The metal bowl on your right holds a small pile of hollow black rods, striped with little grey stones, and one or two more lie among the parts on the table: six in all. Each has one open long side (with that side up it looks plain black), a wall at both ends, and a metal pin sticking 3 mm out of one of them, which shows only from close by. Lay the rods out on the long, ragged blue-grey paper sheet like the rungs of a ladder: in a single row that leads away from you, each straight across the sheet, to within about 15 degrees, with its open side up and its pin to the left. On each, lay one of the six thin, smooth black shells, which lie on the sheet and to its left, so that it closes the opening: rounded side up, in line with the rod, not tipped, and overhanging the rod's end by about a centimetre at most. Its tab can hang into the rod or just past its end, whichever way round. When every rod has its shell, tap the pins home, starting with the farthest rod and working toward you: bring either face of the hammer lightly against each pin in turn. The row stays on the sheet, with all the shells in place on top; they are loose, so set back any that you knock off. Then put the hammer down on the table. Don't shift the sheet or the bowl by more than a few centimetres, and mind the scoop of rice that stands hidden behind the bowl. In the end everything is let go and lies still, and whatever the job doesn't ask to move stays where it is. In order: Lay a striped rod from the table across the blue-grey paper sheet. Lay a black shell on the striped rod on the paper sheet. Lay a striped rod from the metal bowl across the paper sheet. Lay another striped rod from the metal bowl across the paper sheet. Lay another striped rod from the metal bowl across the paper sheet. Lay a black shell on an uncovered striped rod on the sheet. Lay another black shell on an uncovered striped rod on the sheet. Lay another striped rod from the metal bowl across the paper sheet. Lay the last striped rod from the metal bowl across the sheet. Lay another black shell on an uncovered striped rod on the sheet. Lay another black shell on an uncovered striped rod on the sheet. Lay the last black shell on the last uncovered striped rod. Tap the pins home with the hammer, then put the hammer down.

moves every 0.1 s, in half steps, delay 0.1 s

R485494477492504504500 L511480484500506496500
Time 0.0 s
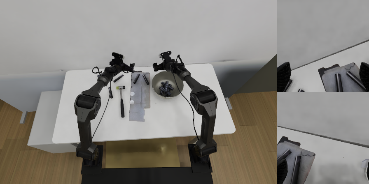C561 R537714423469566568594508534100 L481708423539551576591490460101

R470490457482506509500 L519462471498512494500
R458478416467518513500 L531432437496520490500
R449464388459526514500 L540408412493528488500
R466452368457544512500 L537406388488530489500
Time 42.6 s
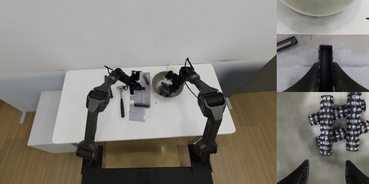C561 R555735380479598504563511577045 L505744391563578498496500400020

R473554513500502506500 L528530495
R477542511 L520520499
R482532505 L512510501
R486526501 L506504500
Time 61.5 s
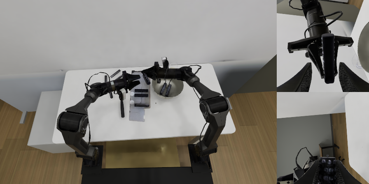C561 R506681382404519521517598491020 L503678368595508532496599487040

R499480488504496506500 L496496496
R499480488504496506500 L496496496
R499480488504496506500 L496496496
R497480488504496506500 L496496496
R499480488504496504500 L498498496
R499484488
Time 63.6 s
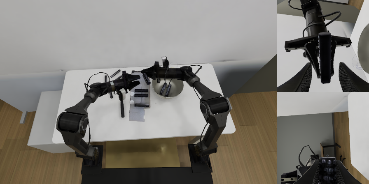C561 R506678380403517520516598493020 L505677367595507531498599486040

L549508524498494500500
L535506526
L523504521
L513502517
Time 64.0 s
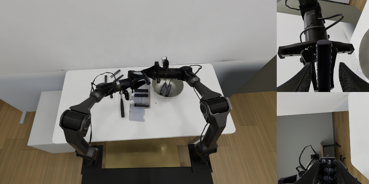C561 R506678380403517519516599493020 L511678368594507532498599484040

L509502514
L505502512502498500474
L505502512502498500474
L505502512502498500486
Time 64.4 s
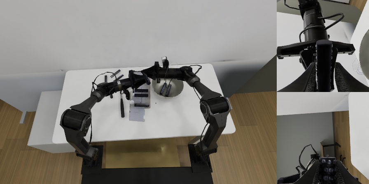C561 R506678380403517519516599493020 L511678369594507532498599484024

L506504510500498500494
L506504510500498500494
L506504510500498500494
L506504510500498500504
L506504510
R498500500500500500516 L504504510
R498500500498500500516 L502504508
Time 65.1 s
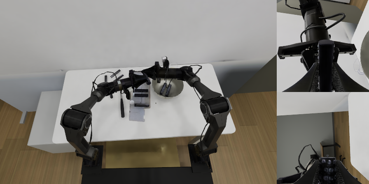C561 R506678380403517520516599493025 L512678370594506532499599485020

R498500500498500500510 L500502506
hold
L500496500
L500496500
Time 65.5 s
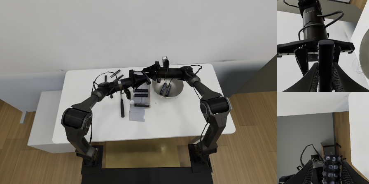C561 R506678380403516520515599492035 L512679370594507533499599484020

R518498503502502498500 L486496501502496502500
R536498508504502496500 L472496501
R575502517521508481500 L468502541502478506500
R609506525540514468500 L470508577500464510500
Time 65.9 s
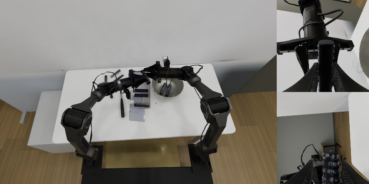C561 R508678381404517520516598493035 L511679371594507535498599484020

R637512528558518451540 L475518617495446516500
R651522529565522439540 L475524643491436518500
R653528523567520429540 L471544645483428521500
R653528515566518425531 L463558640475426523500
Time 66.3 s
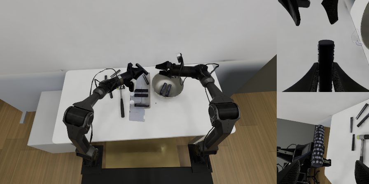C561 R532679385414534538544587523082 L506684393575518563495597478020

R599534487563500427518 L459576612463428526500
R548540464559482427506 L458588588455430526500
R503546442557466429500 L466602544445436527500
R481548431557456431500 L473612513437442527500
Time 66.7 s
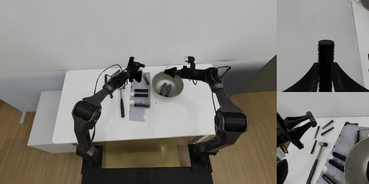C561 R543683382426548547567557547099 L500697408545541579493590457020

R477548429557452433500 L487620467429454527500
R479546431557450435500 L497620436423462526500
R485544431557448437500 L511608402421474524500
R489544431559446439500 L519596383421482524500
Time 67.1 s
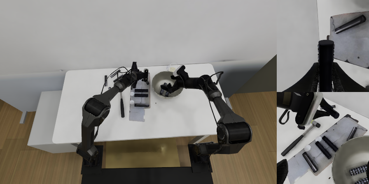C561 R538690368431559542561515578099 L498717403516576563497565424020

R495542434559444441500 L528576365423490522500
R499542438559444441500 L533562357425496521500
R502534450550452450500 L528550371435502515500
R506528460542460458500 L523546393447504512500
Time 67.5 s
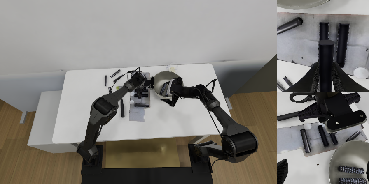C561 R535697355438568539525470592099 L504732378502598521498521402020

R507518480527476475500 L511542440470504509500
R508510494517490487500 L503538476486504505500
R508506502508498492500 L496520498
R508504504504502496500 L496506504
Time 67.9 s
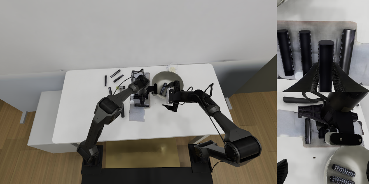C561 R536699352440569539511459590099 L506739370498600507497507400020

R508504504 L496498504
R508502504 L496496506
R508502504 L496496506
R508504504 L496496504
R508504504 L496496504
R506502504 L496496504
R506502502 L496496506
R508502504 L496496504
R508504504 L496496504
R508504504 L496496504
R508502504 L496496504
R508502504 L496496504
R506502504 L496496504
R506502502 L500518504
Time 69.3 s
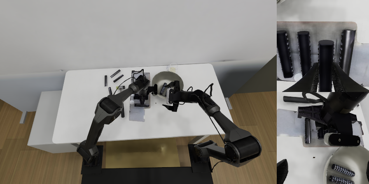C561 R536699352440570539511458590099 L506739370498600507496507400020

R506504502 L504540504502498498500
R508504504 L504552506
R508504504 L500556506
R508504504 L498546504
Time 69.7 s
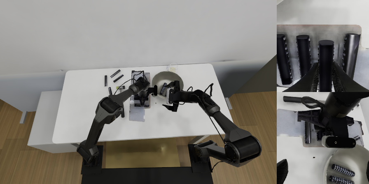C561 R536699352440570539511458590099 L507745371500600508496508400020

R508504504 L498534504
R508504504 L498520502
R506502502 L498512502
R506502502 L496506500500498502514
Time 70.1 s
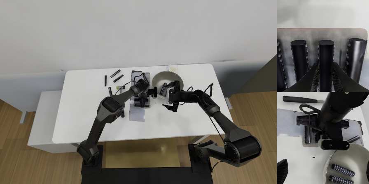C561 R536699352440569540511458590099 L507749371500600508495508400020

R506502502 L496506500500498502510
R506504502 L496506500500498502505
R506504502 L496506500
R506504502 L496506500
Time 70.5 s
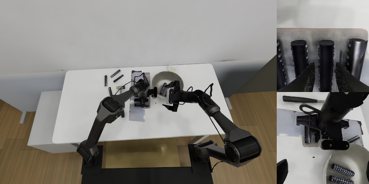C561 R536699352440570540511458590099 L507749371500600508496508400030

R504502502 L496506500
R504502502 L496506500
R506502502 L496504500
R506502504 L496486502
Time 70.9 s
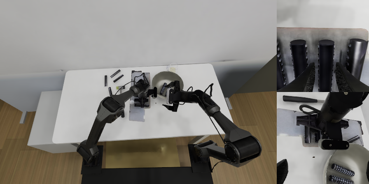C561 R536699352440570540511458590099 L507749371500600508497508400030

R506502502 L496468504498498500500
R506502502 L475446529498486490500
R506502502 L455426556497472482500
R506504502 L428416585499458470515
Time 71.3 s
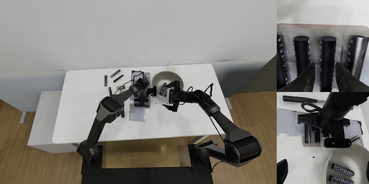C561 R536699352440570540511458590099 L505747373501600507501507400030

R506502502 L411416598502452464515
R506502502 L401424600504450460507
R504504502 L399430597506452460500
R504504502 L393448595510452460500
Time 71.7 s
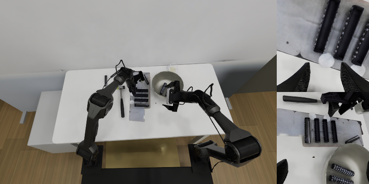C561 R536699352440570540511458590099 L487736390518598510534503406045

R506502502 L389464597514452463500
R506504502 L382474593518452465500
R506504502 L374482586519452469500
R506504502 L393498571517458475500
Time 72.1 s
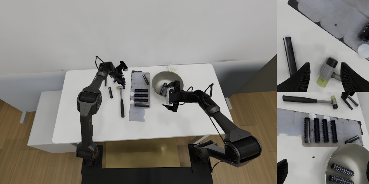C561 R536699352440569540511458590099 L466732405531592525561501420045

R506502502 L411510562515464481500
R504502502 L458524544509480488500
R504502502 L499530528504494492500
R506504502 L515520515
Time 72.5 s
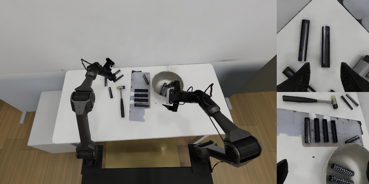C561 R536699352440570540511458590099 L455735413533588534573500431045

R506504502 L516502511
R506502502 L512488511
R504502502 L510484510
R504502502 L510484510
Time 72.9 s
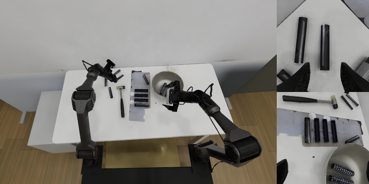C561 R536699352440570540511458590099 L455738413534588534573499431045

R506502502 L510484510
R506502504 L510486510
R506502502 L510486508
R504502502 L510486508
R504502502 L510488508
R504502502 L510486508
R506502502 L510486508
R506502502 L510488508
R506502504 L510486508
R506502502 L510486508
R504502502 L510488508
R504504502 L523514521
R504502502 L536540536506502498500
R506502502 L542552540506502498500
R506502502 L542550538506502498500
R506502502 L533534532506502498500
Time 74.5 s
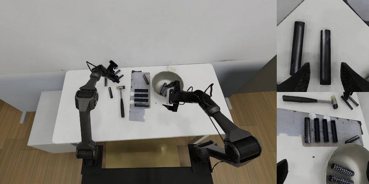C561 R536699352440570540511458590099 L460748417534588534572499430045

R506502502 L527520529506502498500
R504502502 L519508523506500496500
R504504502 L517502519
R504504502 L513494515
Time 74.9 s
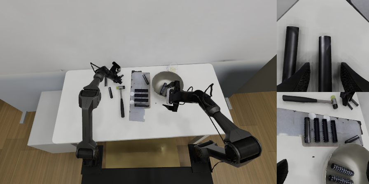C561 R536699352440570540511458590099 L462752420534587535572500430045

R504502502 L512494511
R504502502 L512494507502502498469
R504502502 L510494506502502498469
R504502502 L510496504502502498483
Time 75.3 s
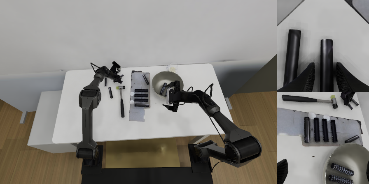C561 R536699352440570540511458590099 L462752421534587536572501431018

R502502502 L510496502
L510496502
L510494502
R504502502 L510494502500502498506
R504502502 L510496502
L510496502
L510496502
L504482498
L496470494498500500500
L491444474498506500500
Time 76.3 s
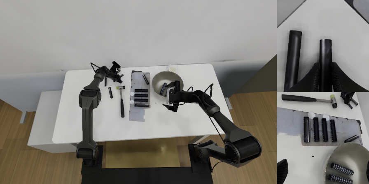C561 R536699352441570540511457590099 L462752421534587536572501431018

L486416457498510500500
L529408441500532498500
L569412433500552498500
L604430423500570496500
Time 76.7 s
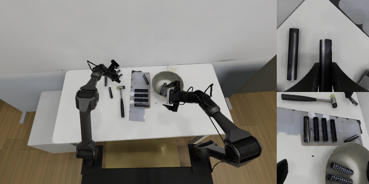C561 R536699352441570541511457590099 L463740414537587532564501423018

L628444410498580494500
L635472404500586490500
L633494402505588486500
L622506416507578484500
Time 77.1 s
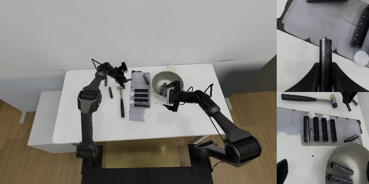C561 R536699352441570541511457590099 L483735400550586511524498403018

L610520423505564484500
L584522448500538490500
L564518469498520494500
L537508486498508496500
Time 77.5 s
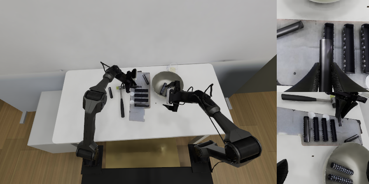C561 R536699352441570541511457590099 L496739392556583499498500400018

L520498495
L512492501
L510490502
L510490502
L510490502
L510490502
L510490502
L510492502
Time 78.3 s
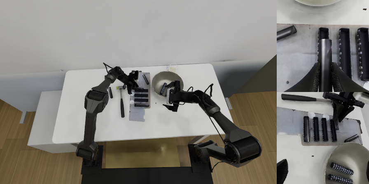C561 R536699352441570541511457590099 L499740390556583497497499400018

L508494500
L504496500
hold
hold
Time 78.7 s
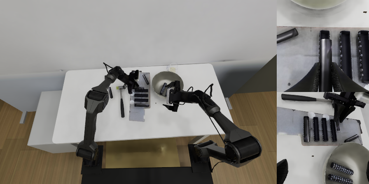C561 R536699352441570541511457590099 L500739391557582498497500400018

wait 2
L518506499
L534512500
L544516498500498500500
L546516498
L532516501
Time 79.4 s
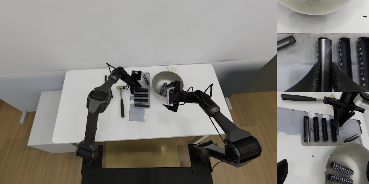C561 R536699352441570541511457590099 L505741390557582497495499400018

L520518505
L508522506
L502524506
L500520504
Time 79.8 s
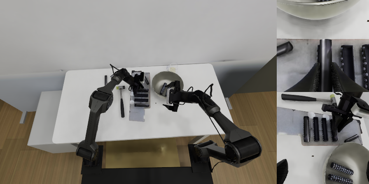C561 R536699352441570541511457590099 L508745390557582497496499400018

L500516502
L500510500
L498508500
L498508498
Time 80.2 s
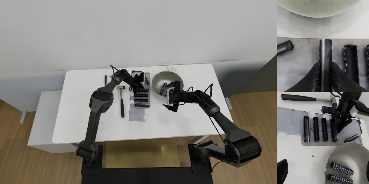C561 R536699352441570541511457590099 L508746391557582498497500400018

L498506498
L498506498
L498504498
L498504498
L498504498
L498506498
L498506498
L498504498
L498504498
L498504496
L498504496498500500514
L498504498498500500511
L498506496498500500506
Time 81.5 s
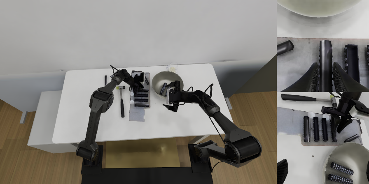C561 R536699352441570541511457590099 L508747391557582498497500400026

L498504498
L498504500
L498504500
L498504500
hold
L494486502
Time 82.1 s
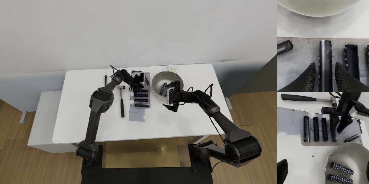C561 R536699352441570541511457590099 L508747391557582498497500400029

L488472503
L500462536502486496500
L515452567504476492500
L531454606505460482511
L540468624503450476511
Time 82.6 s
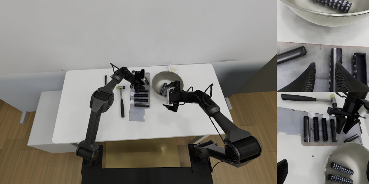C561 R536699352441570541511457590099 L512741400561579506507503400034

L537480612499452476505
L530482595499456476500
L515486557499472484500
L505488530500484492500
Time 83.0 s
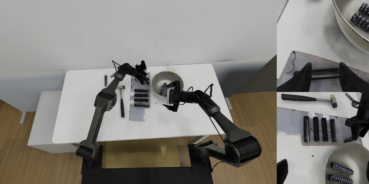C561 R536699352441570541511457590099 L517739415566572521530500405039

L499492512500492496500
L498492508
L498492506
L498494504
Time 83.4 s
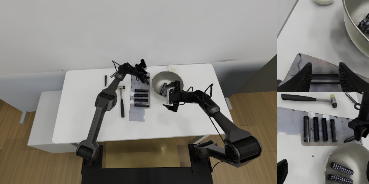C561 R536699352441570541511457590099 L517739416567571523532500405039

L498494504
L498494504
L498494504
L498494504
L498494504
L498494504
L498494504
L498494504
L498494504
L498494502
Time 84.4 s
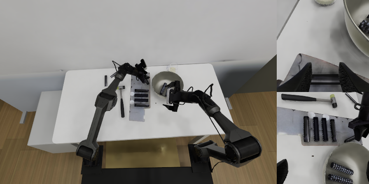C561 R536699352441570541511457590099 L517739417567571523533500405039

L498494502
L512520509
L525542517
L527554513
L522558501
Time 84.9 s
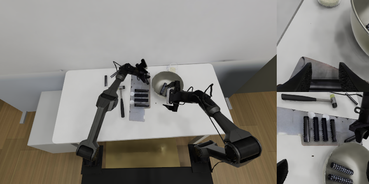C561 R536699352441570541511457590099 L520743420567569526535501406039

L512544493
L508528494
L504512498
L502504500
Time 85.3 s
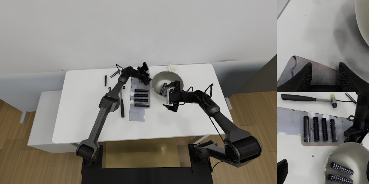C561 R536699352441570541511457590099 L522750419567570524534499406039

L492500500
L482500499502504502500
L468498501502506504500
L460496502502508504500
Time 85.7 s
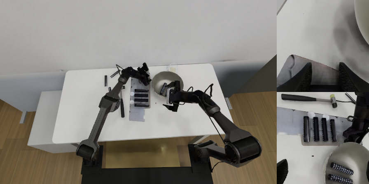C561 R536699352441570541511457590099 L521750418567571523532499405039

L450498502500508504500
L444500499498508504500
L444502495498510504500
L446502494498510504500
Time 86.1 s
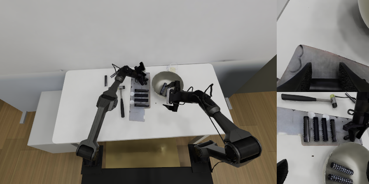C561 R536699352441570541511457590099 L515750419567571522530500405039

L448504494498512506500
L448504492498510506500
L454504492498510506500
L458506494500508504500
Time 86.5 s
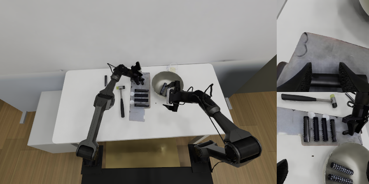C561 R536699352441570541511457590099 L508749419567572519526500404039

L474494493498506504505
L486482491498506504505
L496460490
L500440492498502502500
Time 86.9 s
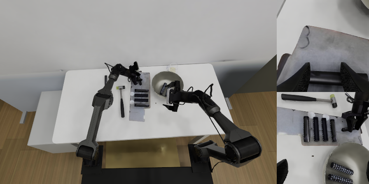C561 R536699352441570541511457590099 L504749419567572517524500403044

L500442494498488502500
L498452496498476502500
L494472494494456506500
L494488494492440506500
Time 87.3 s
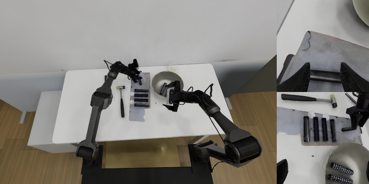C561 R536699352441570541511457590099 L504740417564574521535497406044

L492490492492428506500
L490488492492424506500
L490484494494428506500
L490484494494436504500
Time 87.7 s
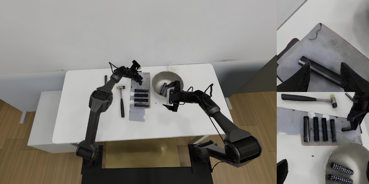C561 R536699352441570541511457590099 L503740415550578537566494425044

L492484494496444504500
L492486494496448502500
L492486494496450504500
L492486494496450504500
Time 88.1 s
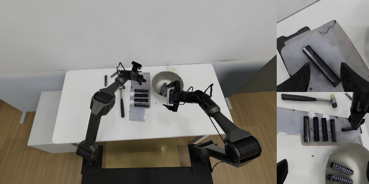C561 R536699352441570541511457590099 L502739413531582548588494454044

L490486492494446504500
L488488489492442506500
L486482489490430506500
L485482487490422508500
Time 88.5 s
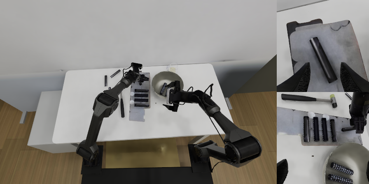C561 R536699352441570541511457590099 L501737412513585552599495485044

L481490487490428508500
L481496485492438508500
L482500491496462508500
L486500497498482506500
